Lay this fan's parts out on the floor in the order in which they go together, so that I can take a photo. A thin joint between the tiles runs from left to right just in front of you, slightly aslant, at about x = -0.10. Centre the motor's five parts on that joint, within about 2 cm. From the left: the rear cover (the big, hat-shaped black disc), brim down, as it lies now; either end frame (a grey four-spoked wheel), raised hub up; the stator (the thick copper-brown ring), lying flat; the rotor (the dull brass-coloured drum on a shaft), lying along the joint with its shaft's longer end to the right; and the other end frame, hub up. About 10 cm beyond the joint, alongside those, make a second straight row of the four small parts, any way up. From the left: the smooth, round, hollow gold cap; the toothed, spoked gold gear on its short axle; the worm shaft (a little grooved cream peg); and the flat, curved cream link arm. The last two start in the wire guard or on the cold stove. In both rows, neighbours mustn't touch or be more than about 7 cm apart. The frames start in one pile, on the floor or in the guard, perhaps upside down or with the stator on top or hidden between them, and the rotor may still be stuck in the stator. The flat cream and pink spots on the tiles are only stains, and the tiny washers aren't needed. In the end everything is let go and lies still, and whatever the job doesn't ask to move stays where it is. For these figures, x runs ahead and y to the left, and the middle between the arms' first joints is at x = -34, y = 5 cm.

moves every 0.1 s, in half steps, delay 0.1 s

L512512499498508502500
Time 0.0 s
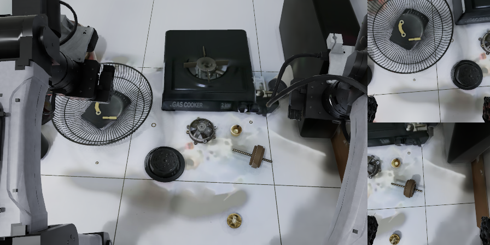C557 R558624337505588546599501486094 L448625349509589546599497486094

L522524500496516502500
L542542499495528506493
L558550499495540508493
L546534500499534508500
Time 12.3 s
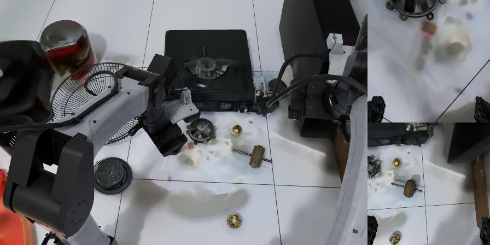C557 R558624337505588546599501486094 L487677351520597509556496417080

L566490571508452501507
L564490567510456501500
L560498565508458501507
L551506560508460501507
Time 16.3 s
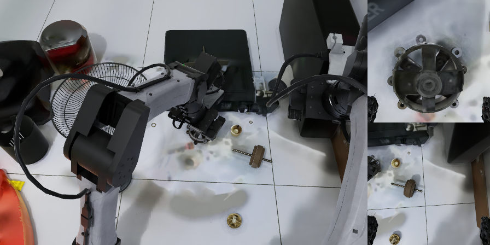C557 R558624337505588546599501486094 L506689368518597516582494443093

L512538523508498505500
L512532521508498505500
L510528519508496505500
L510524519508496505500
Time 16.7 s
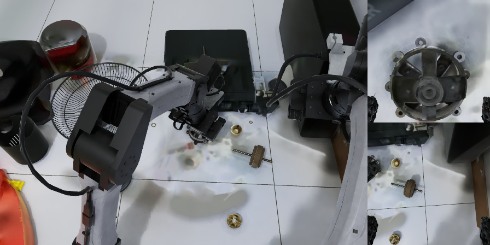C557 R558624337505588546599501486094 L507691368518597517582494443093

L509524517508498505500
L509524517508498505500
L509524517508496505500
L509524517506496505500
L509524517506496505500
L509524517506498505500
L509522517508498505500
L509522517508498505500
L509522517508498505500
L509522517508498505500
L509522517508498505500
L509522517508496505500
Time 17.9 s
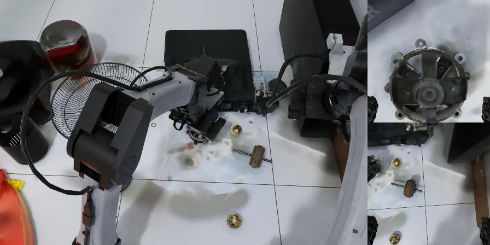C557 R558624337505588546599501486094 L507691369518597517582495443093

L507520515506496505500
L503512512504496504500
L501506510
L501504510
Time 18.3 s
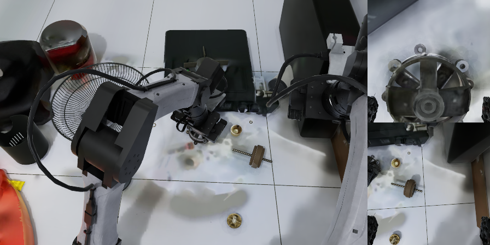C557 R558624337505588546599501486094 L507693370516597518582497443093

L503504510
L503504508
L503504508
L503504508
L503504508
L503504508
L503504508
L502504506
L502500504
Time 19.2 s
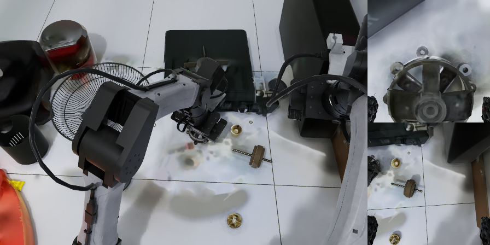C557 R558624337505588546599501486094 L507694370515597519583498444093

L502498504
L502498504
L502498504
L502498502
L502498502
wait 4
L500498502500502500460
L500496502500500500460
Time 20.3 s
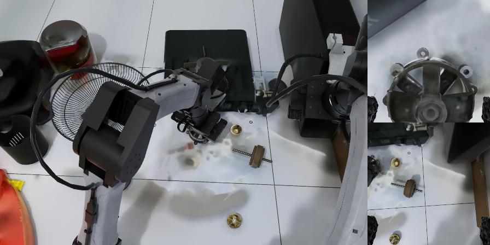C557 R558624337505588546599501486094 L508694370515597520583498444084

L500496502500500500460
L500498502500500500460
L500496502500500500460
L500496502500500500460
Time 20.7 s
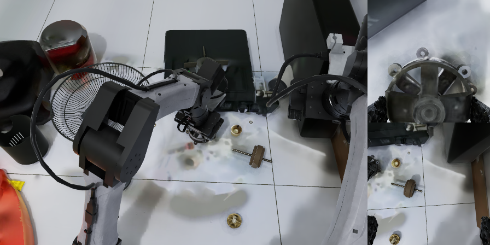C557 R558624337505588546599501486094 L508694370515597520583498444071

hold
hold
hold
hold
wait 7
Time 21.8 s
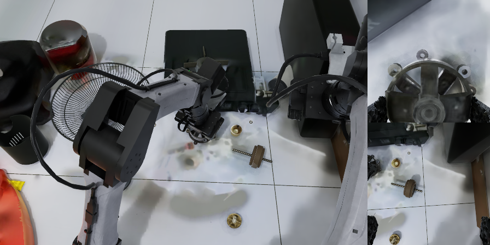C557 R558624337505588546599501486094 L508694371515597520583499444071

hold
L500464500502500498490
L500426500
L487404483504510498490
L473392462506520498490
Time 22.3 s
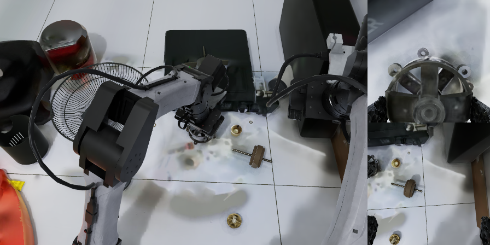C557 R558624337505588546599501486094 L508691371515597519583499444071

L455420435504534498490
L441456421502542498490
L448494426496540500490
L450512428496542498490
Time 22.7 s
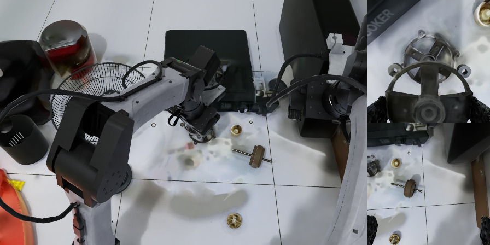C557 R558624337505588546599501486094 L502680363517596521575501434071

L454510432498546496490
L465500439501542492490
L467492444505544490490
L465496441505546488490
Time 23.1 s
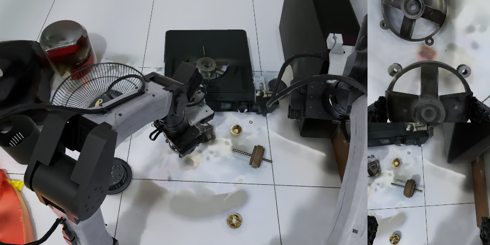C557 R558624337505588546599501486094 L494684353516598513561500421071

L469500444503542490490
L467502440503544490490
L467504437503546488490
L469504438503542488490
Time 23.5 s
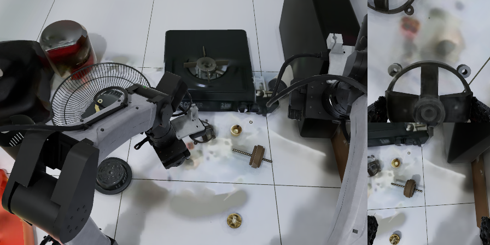C557 R558624337505588546599501486094 L487685344518598509546500411071

L474514448503538488490
L484524455503534490490
L486532457501528490490
L491528467501524490490
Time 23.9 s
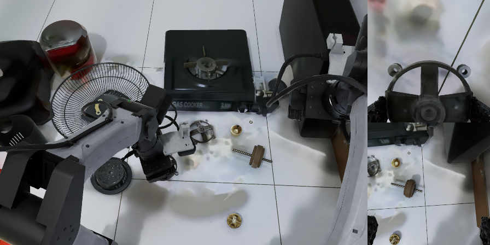C557 R558624337505588546599501486094 L481690335519598504530498405071

L499510482505516488490
L505510492507512487490
L509512493505508486490
L509516493503506488490
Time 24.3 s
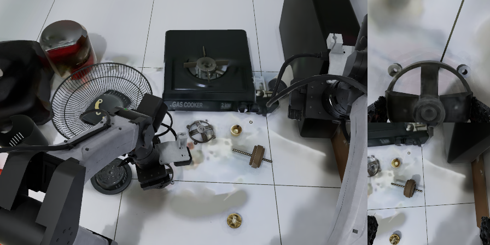C557 R558624337505588546599501486094 L479692334520598504524499403071

L507516493503504488490
L507518491501504488490
L507520489499504490490
L507522489499504490490
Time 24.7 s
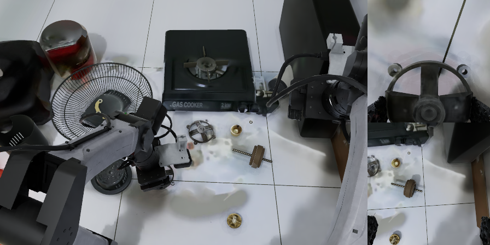C557 R558624337505588546599501486094 L479694334521598505523500403071

L507520489499502490490
L505516488497502490490
L505510490497502490490
L507508489497502490490
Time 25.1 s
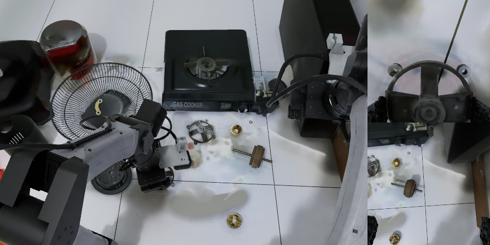C557 R558624337505588546599501486094 L480695334521598506523501403071

L507508487497502490490
L507508487497502490490
L505508488497502490490
L505508486495502490490
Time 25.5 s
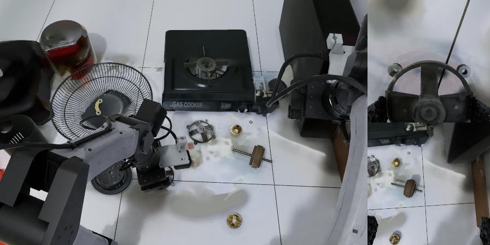C557 R558624337505588546599501486094 L480695335521597507523501403071

L505508486495502490490
L505508486495502490490
L505508486495502490490
L505508486495502490490
L505508488497502492490
L505504492500504494490
L506500498
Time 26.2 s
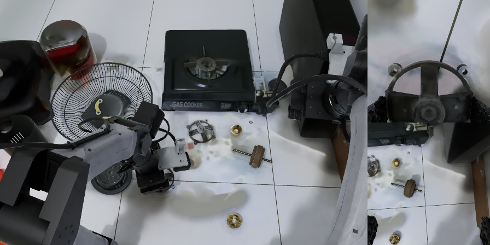C557 R558624337505588546599501486094 L480697333524597504523499403071

L504496502
hold
hold
hold
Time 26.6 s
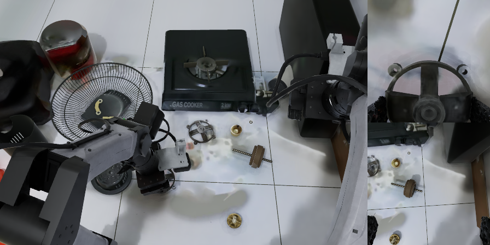C557 R558624337505588546599501486094 L480697333525597504522498402071

R500508500498506504500 L502498500502500500520
R500516502497514506500 L500496500502500500520
R500530504491528513493 L500496500500500500518
R502540506490538519493 L500494500
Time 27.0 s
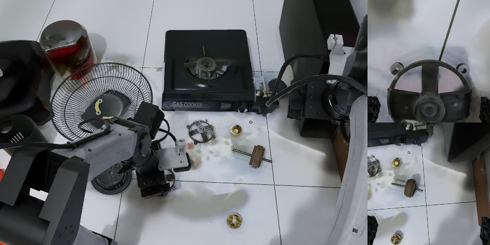C557 R557625336505589545599503483093 L480697333525597504522499402090

R503546508488546521492 L500476500
R505550510486550523495 L500458502
R505546510488550521493 L513430509502504494500
R505542510488548519495 L525408514503508486500
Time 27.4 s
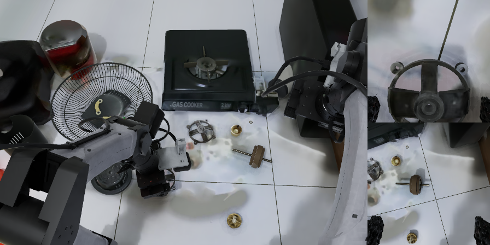C557 R557632337503592538593512464082 L481695333525597504522498402090

R505534508491540515500 L529412512501510484500
R505534508489542515500 L541432509496516476500
R504540506487546517500 L553452510492522471500
R504544506486550519492 L568466517491528463500
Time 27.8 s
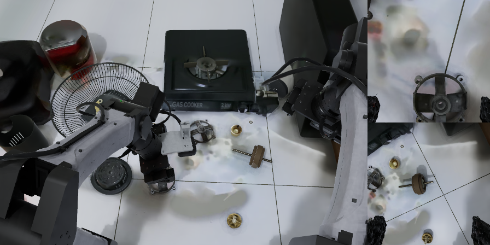C557 R557637338501595532580519443079 L487682338537593505515499401090

R504548506484552521492 L576478522491530459500
R502548506484552521492 L578482524492532456500
R502546504484554523495 L581478532498532454500
R500546504484554523493 L583474537500532452500
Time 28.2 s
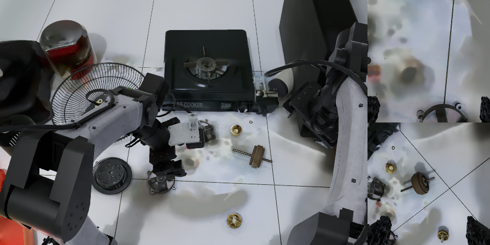C557 R557643339498597526565521427068 L496682340551586493501491400090

R498546504484554525495 L585470539502530450500
R498548502484554525494 L587470539502530448500
R498548502484554527500 L587472537502532448500
R496548502484554529494 L589472535500532448500
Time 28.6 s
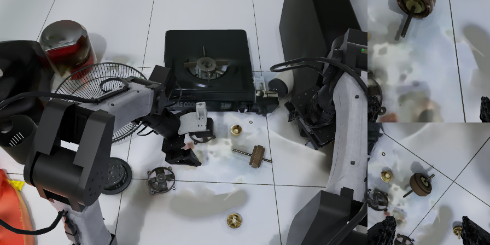C557 R558649339495598519543520412060 L507681347567572485486492401090

R494546502484554529495 L589472533500532448500
R494548502484552529493 L594484518500530454500
R492546501484552529495 L601498504499528458500
R492536501488540523500 L582502493498522470500
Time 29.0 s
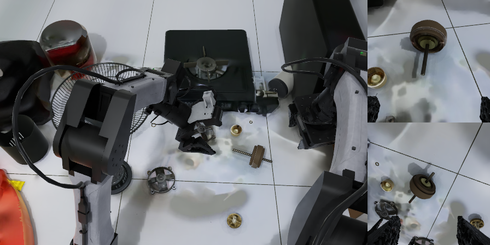C557 R558656340488598515518518403052 L518680353579556475472497404090

R492536501486540525495 L567508490498514478500
R492540501486544525495 L553510492501506486500
R492550499482550530493 L546510492501504490500
R490556497481552532495 L539518485496502494500
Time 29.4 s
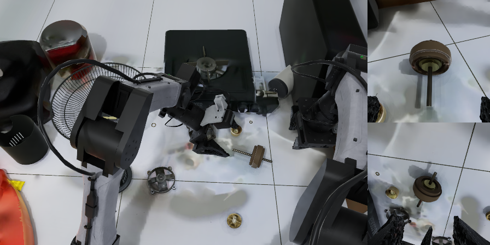C557 R558661341482597515498514401045 L527682353582549471465502406090

R486560501482550530493 L527518486492502499500
R484560503484544527495 L517516487490500499500
R484552503488538523500 L511512487490500501500
R486544503492528519500 L511510487490500501500
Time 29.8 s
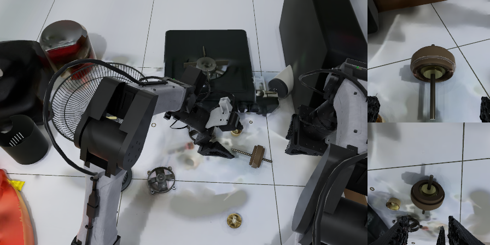C557 R557670342474596513473505404037 L530683352583548471465504406090

R486538501493520515500 L509508485490502501500
R486534499493512511500 L509508485490502501500
R486530497493510511500 L509510483490502501500
R484528495493506511500 L509510485490502501500
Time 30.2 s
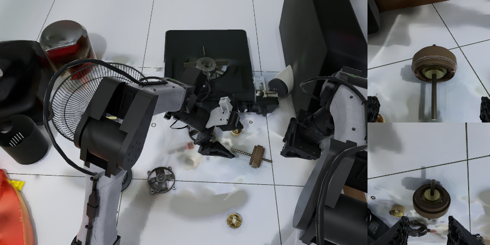C557 R557675343472595515466505406037 L530683353583548471465504406090

R485522493493506509500 L509510483490502501500
R483522493493504509500 L509510483490502501500
R483524493493504509500 L509510483490502501500
R481526492493502509500 L509510483490502501500
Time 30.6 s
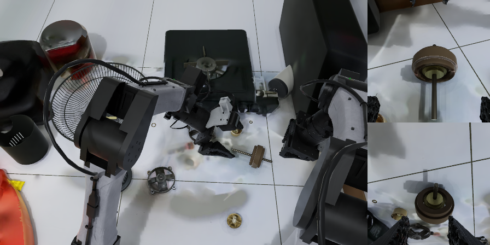C557 R557676344472595516465505407037 L530683353583548471465504406090

R481522490491502509500 L509510483490502501500
R481516490493500509500 L507508485490502501500
R483512489493500509500 L505508490492502501500
R483512489491502509500 L502502494
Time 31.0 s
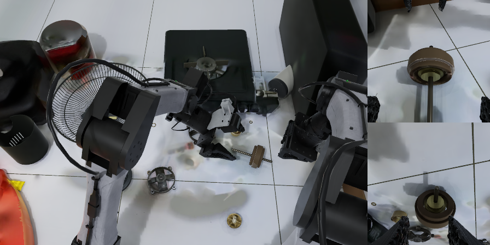C557 R557678344472595516464505407037 L531684351582548469464501407090

R483512487491500509500
R483512487491500509500
R483510487491500509500
R483510487493500509500
R483510487493500509500
R483510487491500509500
R483510487491500509500
R483510487491500509500
R483510487491500509500
R475528490491502509500 L516510495
R469548492491504509500 L531520491
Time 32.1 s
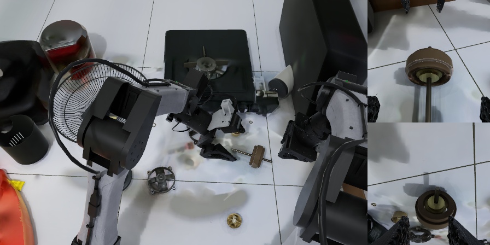C557 R556678344472595516464505407037 L531684351582547468464500407090

R470558496493504509500 L543526488500502500500
R476552502497504506500 L543530490
R483542507498504504500 L534526497
R484534505 L526522502
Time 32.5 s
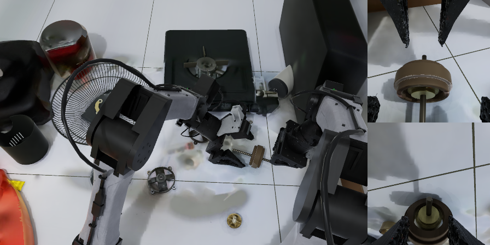C557 R553686343470595513464501407037 L537687347581546465462497408090

R486526503 L517516507506496500500
R488522499 L515516507506496502500
R488522499 L513516507506496502500
R486524495496502504500 L514518505506498502500
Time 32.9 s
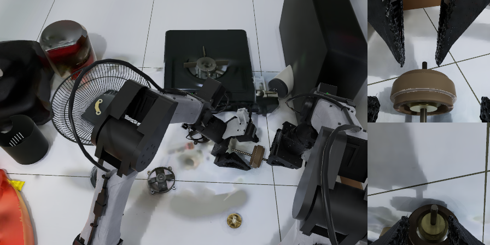C557 R552689345471595514463503407037 L540688346582545465462497408090

R485524493496502504500 L512520505506498503500
R485522493496502504500 L510520505506496503500
R488520495497502506500 L511516507508496503500
R488516495495502506500 L507514511508496501500
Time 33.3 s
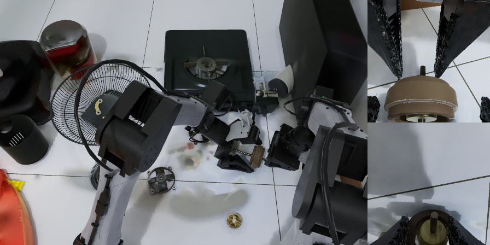C557 R551692345471595515463503407037 L543690345582545464461496408090

R489512493495502506500 L503514512508496503500
R489510491494500504500 L499514512508496503500
R489508491494500504500 L499514512508496503500
R489508491494500504500 L499512512508496503500
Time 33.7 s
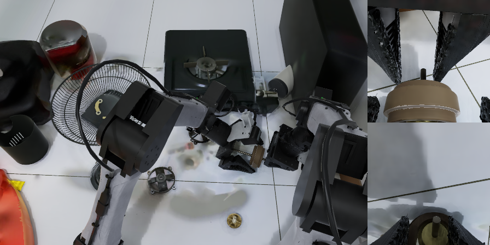C557 R551693346471594515463503407037 L543690345582545464461497408090

R489506491494500504500 L499514512508496503500
R489508491494500504500 L499514512508496503500
R489506491494500504500 L499514512508496503500
R491506491494502504500 L499514510506496503500
R491506491494502504500 L497514510506496503500
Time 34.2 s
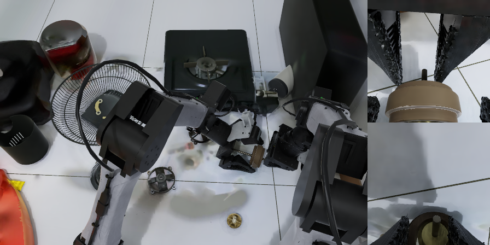C557 R551693346471594515463503407037 L543690345582545464461497408090

R491508491494502504500 L497514510506496503500
R491508491494500504500 L497514510508496503500
R491508491494500504500 L497514510506496503500
R491508489494500504500 L499514510506496503500
R491506489494500504500 L499512512508496503500
R491506489494500504500 L499512512508496503500
R491506491494500504500 L499512510508496503500
R491506491494500504500 L499512510508496503500
R491506491494500504500 L497512510508496503500
R491506489494500504500 L497512510508496503500
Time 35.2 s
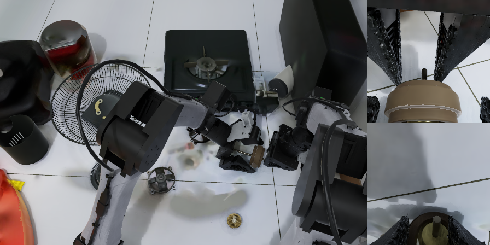C557 R551693346471594515463503407037 L543690345582544464462497408090

R491506489494500504500 L499512512508496503500
R491506491494500504500 L499510512508496503500
R491506491494500504500 L499510512508496503500
R491506491494500504500 L499510512508496503500
R491504491496500504500 L499510512508496503500
R491504491 L499510512508496503500
R493504491 L499510510506498503500
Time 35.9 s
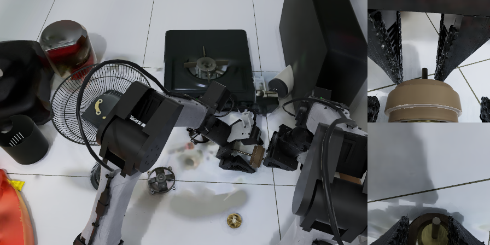C557 R551693346470594515463503407037 L543690345582545465462497408090

R493504491 L499508508504498504500
R493504491 L498506504
R493504491 L498504504
R493502491 L498502504
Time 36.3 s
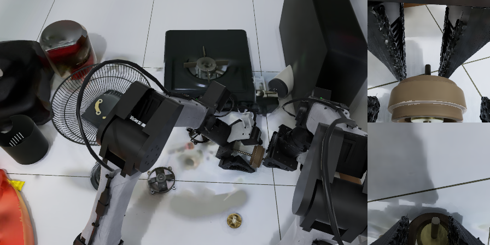C557 R551693345470594515463502407037 L543691346582547466463498407090

R493502493 L498502502
R493502493
R493502493
R493502493
R493502493496500502463 L500502502502500500460
R495502492496500502463 L500502502502500500460
R497502492496502502486 L500502502502500500460
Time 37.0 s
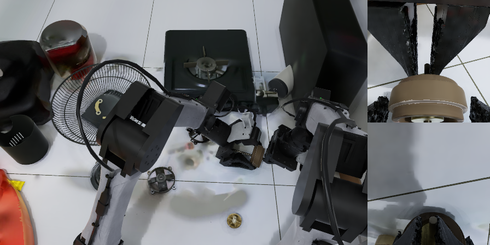C557 R550693345469594514463502407010 L543691346582547467463499407066

R500502498498502500495 L498500498498500500460
R500502498498502500495 L498502496498500500460
R500502498498502500495 L498502496498500500460
L498502496
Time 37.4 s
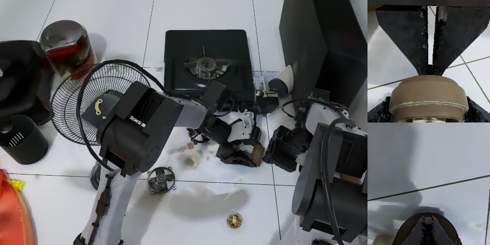C557 R550693345469594513462501407006 L544691347582547468463500407061

L498502496
L498502496
L498502496
L498502496
hold
L498502496
L498502496
hold
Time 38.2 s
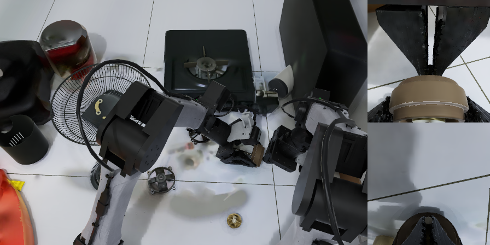C557 R550693345469594513462501407006 L544691347582547468463500407061

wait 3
R516494495 L487488507498500500490
R527486490498504500495 L473474516496498496490
R533484487 L462472521
R539482487 L454470522
R537482491 L446472528
